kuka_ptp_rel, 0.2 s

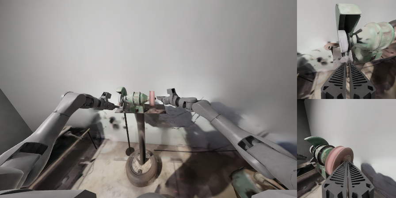R joints -36 -38 -29 -97 47 -31 6, 649 -62 165, 81 55 -21, 57 -82 1, 0. L joints 43 44 3 -101 -42 67 -12, 598 318 87, 78 -24 -58, -29 -96 1, 10. Base. Camera -111 23 490, 91 1 -41, 0 -100 0

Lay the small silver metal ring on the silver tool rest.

R: PTP_REL {A1 1.54, A2 0.30, A3 -1.36, A4 2.47, A5 -2.01, A6 1.73, A7 1.74}
L: PTP_REL {A1 -1.31, A2 0.18, A3 1.02, A4 0.64, A5 -0.20, A6 0.28, A7 0.91}
L: GRIP(7.1)
